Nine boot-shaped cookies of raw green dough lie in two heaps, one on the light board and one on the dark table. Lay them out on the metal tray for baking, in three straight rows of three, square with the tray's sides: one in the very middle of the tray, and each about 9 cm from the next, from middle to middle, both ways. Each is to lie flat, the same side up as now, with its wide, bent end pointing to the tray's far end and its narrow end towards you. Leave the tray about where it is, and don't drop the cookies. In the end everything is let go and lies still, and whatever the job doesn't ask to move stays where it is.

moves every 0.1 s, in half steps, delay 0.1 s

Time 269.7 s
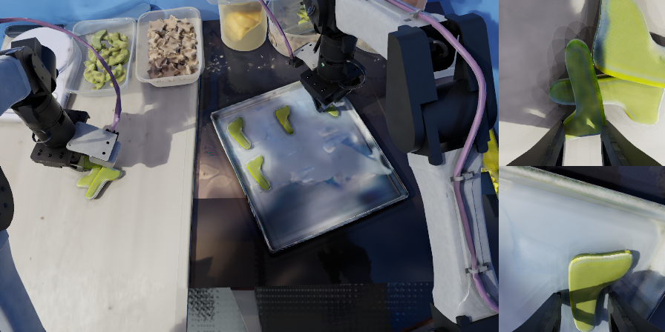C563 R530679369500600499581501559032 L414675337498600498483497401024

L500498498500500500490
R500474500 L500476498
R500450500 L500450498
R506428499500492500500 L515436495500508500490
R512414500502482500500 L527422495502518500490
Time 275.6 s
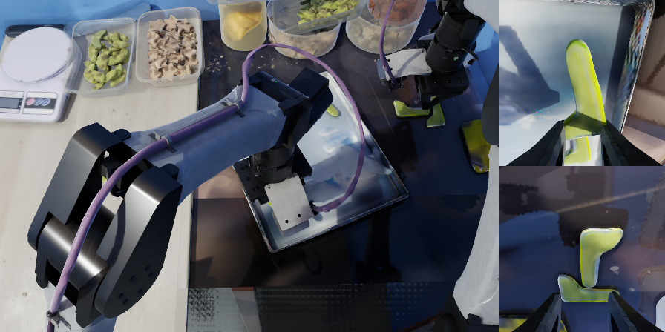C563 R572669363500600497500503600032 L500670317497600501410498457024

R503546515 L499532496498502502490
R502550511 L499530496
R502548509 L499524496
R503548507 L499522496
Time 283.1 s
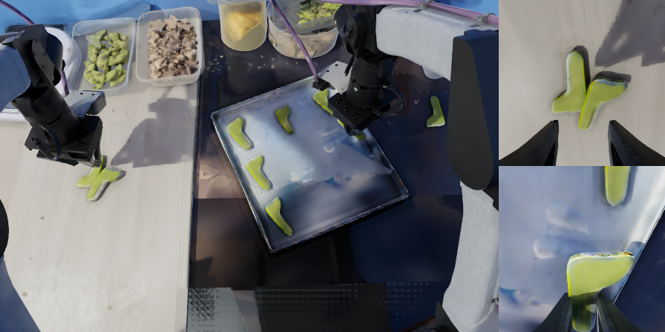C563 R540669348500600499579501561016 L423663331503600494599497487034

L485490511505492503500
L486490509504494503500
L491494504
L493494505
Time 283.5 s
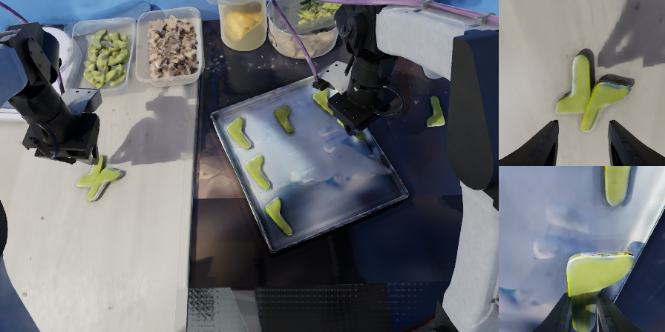C563 R540669348500600499579501561016 L422662332503600496600497491034

L496498499
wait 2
R500514500 L500520480500508502500
R500526498 L503538464500514502500
R500530498 L505542458500516502500
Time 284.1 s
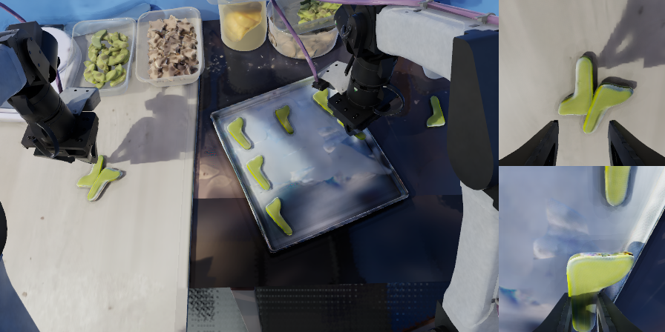C563 R539669348500600500579500561016 L422667328503600492599497490034

R504536493 L503526468506520501500
R504540489 L499508485514520501500
R505542485494500499490 L500502488514520501500
R505542485492502498490 L500502490512518500500
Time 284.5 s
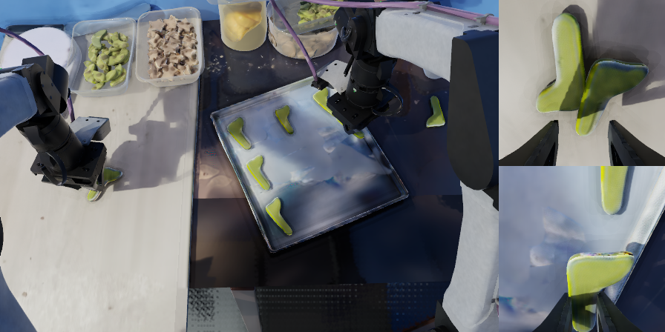C563 R539670349499600502579499561016 L423672323502600491599496483034

R506542483492502498490 L502502492512516502500
R505542485492502498490 L501502496510512502500
R506546483490502498490 L500502502510510502500
R506550481490502498490 L499502506508508502500
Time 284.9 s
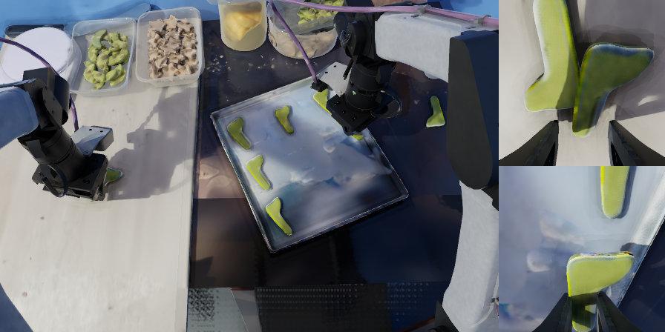C563 R539672349499600503579499561016 L423674321501600493598497479034

R506552481490502498490 L501506504508506502500
R506548481490502498490 L502508500506506501500
R506540483492502498490 L502506498504506501500
R506536483492502498490 L502500500504506499500
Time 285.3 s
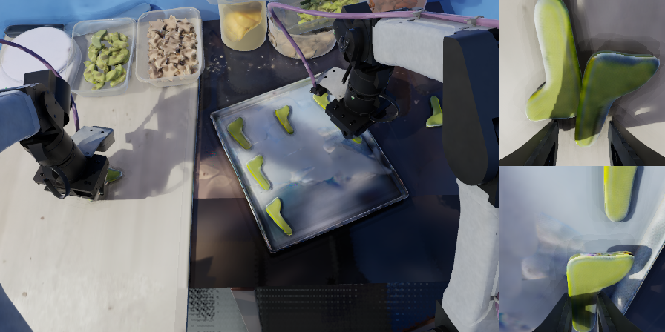C563 R539675349499600502579499561016 L423675321501600495598498479034

R506532481490502498490 L502500500
R506530481490502498490
R506530481490502498490
R506530481490502498490
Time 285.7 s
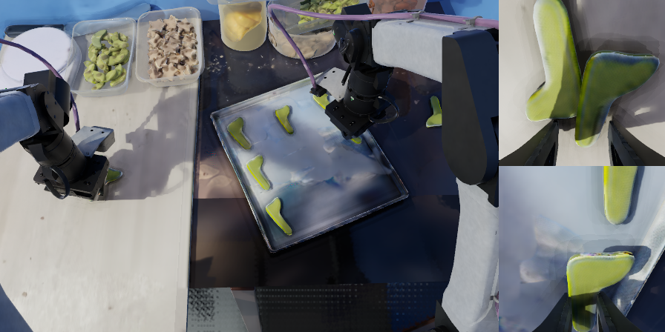C563 R539675349499600502579499561016 L423675321501600495597498477034

R506526481492502498490
R505516487494502499490
R503506495
hold
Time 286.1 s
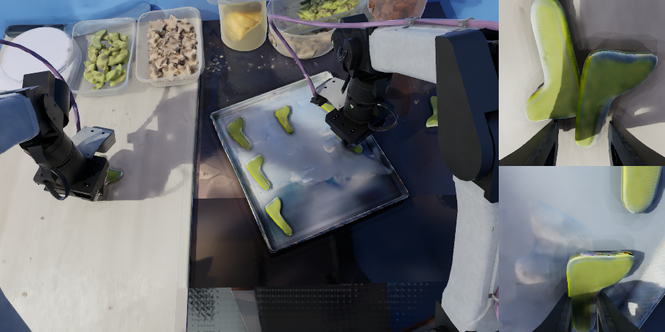C563 R540679347500600498579501561016 L422675321501600496597498476034

hold
hold
hold
hold
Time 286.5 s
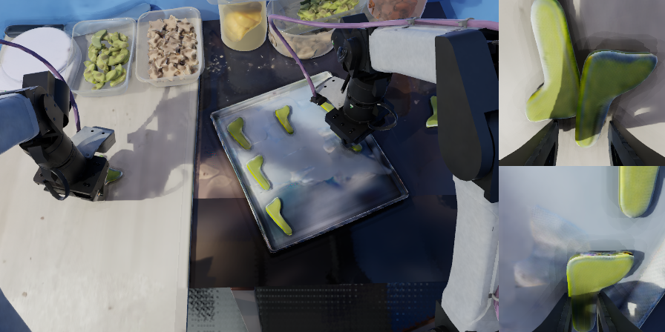C563 R540679347500600499579500561016 L423675321501600496597498476034

R500500500500500500517 L502500500500498500471
R500500500500500500517 L502500500500498500471
R500500500500500500513 L501500496498498500486
L501500496498498502492
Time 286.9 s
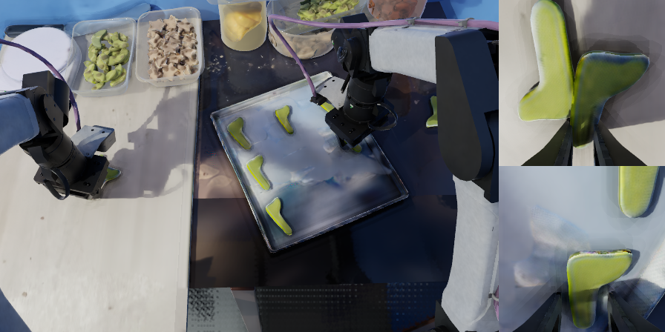C563 R540679347500600499579500561032 L423675322501600497597498476013

L501500496498498502492
L501500496498498502492
R500476500 L499476496
R500452500 L499452496
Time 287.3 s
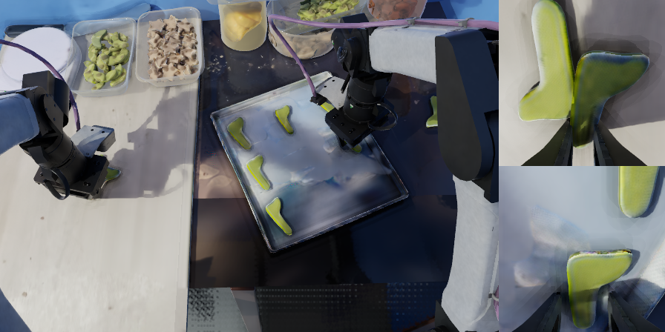C563 R540679347500600499579500561032 L423675322501600497597498476013

R507430504500492500500 L513436499498492500490
R514410511502482500500 L527424508502484500490
R529406518506474501507 L551440513504480501490
R547410518506470501507 L572462509502478500490
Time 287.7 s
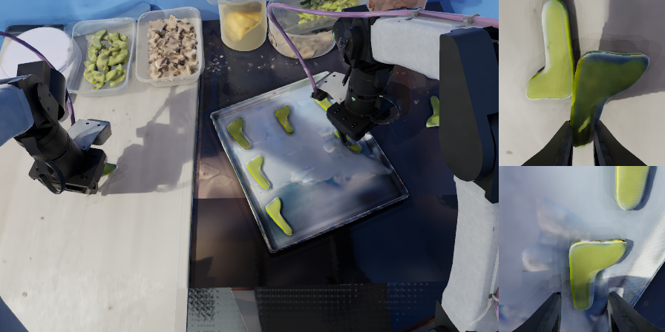C563 R541672348501600497576501565035 L425668322501600497598498482013

R561432519504468501512 L586478508500478500490
R568452518502466500508 L587484512500478498490
R567464520502464500512 L587484516502476498490
R567472522502464500508 L586484520502476498490
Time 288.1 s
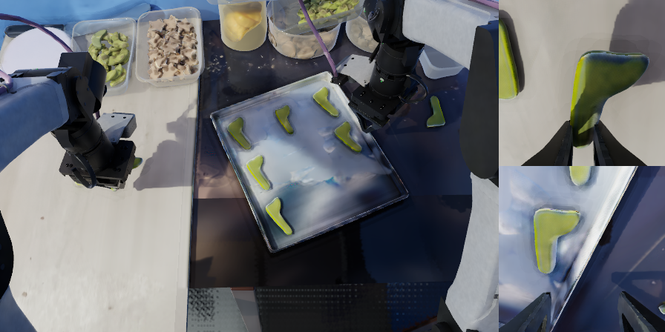C563 R552667352500600498569501573050 L440667323502600497599498489013

R565478524502464500512 L588488518502474498490
R567486522500464500508 L589494516500474498490
R565492520498462500511 L589502514498474500490
R567494520498462500508 L587506512496474499490
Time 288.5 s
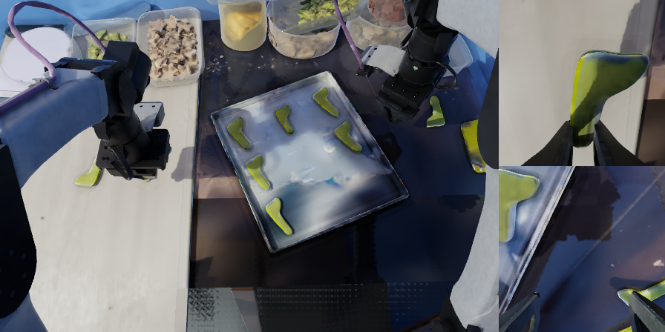C563 R563665356500600499559500581064 L454665326503600500600497499013

R567492522498462500512 L587506514496472499490
R567490520500462500508 L587504512498472500490
R565490520498462500511 L587504512498472500490
R566490518498460500508 L587504512498472502490
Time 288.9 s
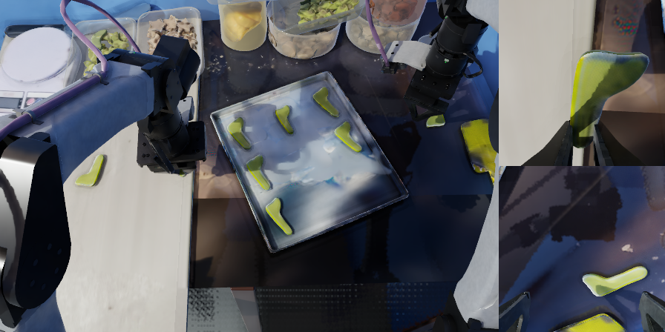C563 R574665360500600500547500588079 L469665328504600501599496509013

R558496516498460500500 L587504512496470501490
R553500511498460500500 L587504512496470501490
R538504504496460499500 L586506508496468501490
R528504504496460499500 L585506505496468501490
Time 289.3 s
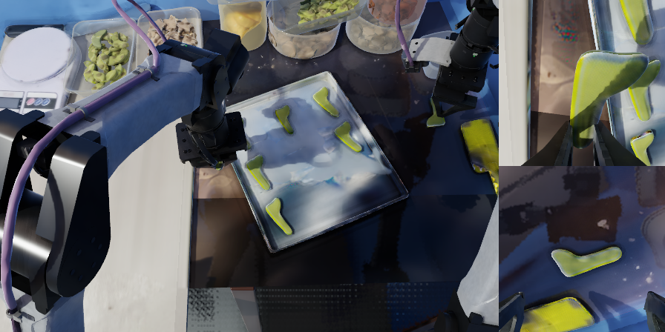C563 R583666364500600500533500594083 L484664331506600502598494521013

R514500501496468499500 L585508505495468503490
R508496500498478500500 L583508505495468503490
R505492497498486500500 L583508505495468503490
R505490497498492500500 L581510503493468503490
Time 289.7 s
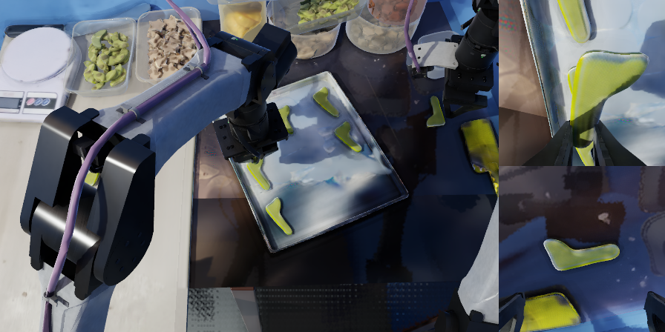C563 R584667364500600500523500597083 L499664334507600503594492534013

R505490497498494500500 L575510501493468503490
R505490497 L564512499493470505490
R504492499 L548514494492474507490
R503498496 L524512491492482507490
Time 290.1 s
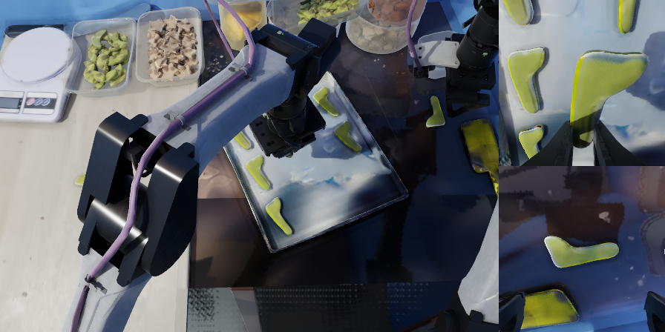C563 R585666364500600500521500598083 L512664336509600504588490546013

L517516489492484507490
L514516491494486507490
L521518496495486505490
L522520494494488507490
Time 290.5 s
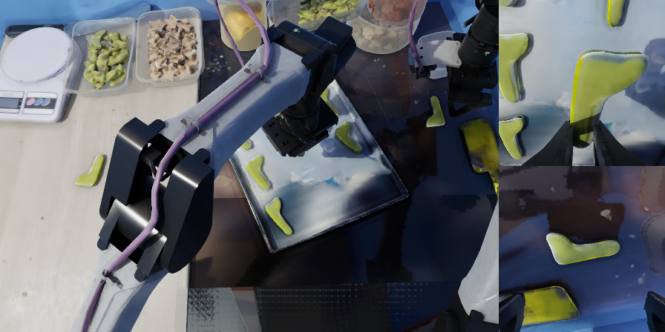C563 R585666364500600499520501598083 L515664337509600504584491553013

L518520492494490507490
L514522491494488507490
L510522490494486507490
L512522492497484505490
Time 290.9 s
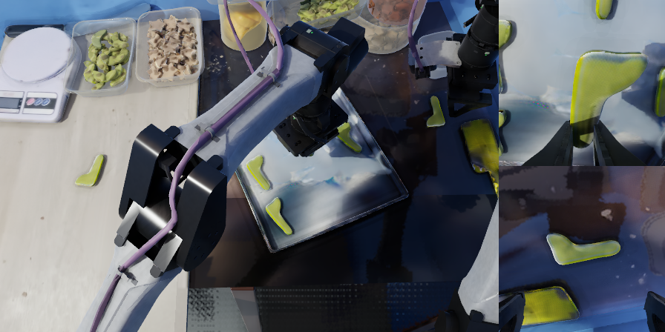C563 R585666364500600499520501598083 L519665337509600504581491558013

L510522492497486505490
L504518491496492507490
L501516494497496505490
L497516493496498507490
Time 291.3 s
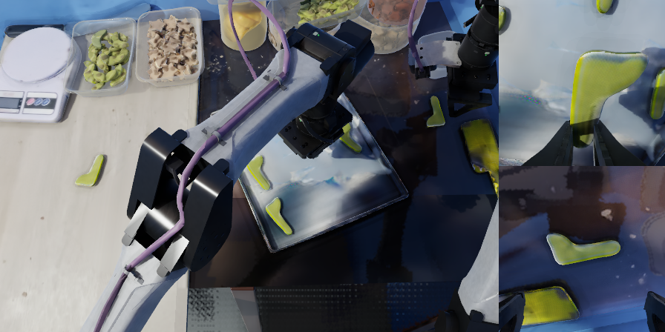C563 R585666364500600499520501598083 L520666337509600504578491562013

L497516493496500507490
L497516493496500507490
L497516493499500506490
L495510495
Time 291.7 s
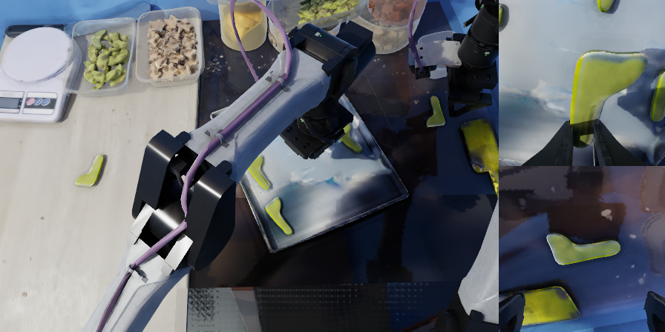C563 R585666364500600499520501598083 L520667336507600502577493563013

L496504499
L497496504
L499496504
L501496504
